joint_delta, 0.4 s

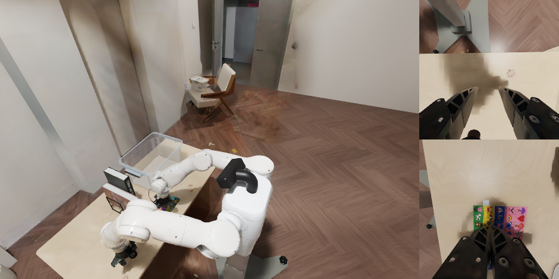R joints 2 -103 -61 -45 74 24 48, 483 24 18, -1 0 -100, 99 11 -1, 0. L joints -32 -62 91 -84 26 -36 2, 420 361 72, 0 0 -100, -8 100 0, 39. Camera -158 501 1169, 43 -67 -61, -84 -54 0

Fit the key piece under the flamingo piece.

R562570496405491472481550 L500500500500500500500501
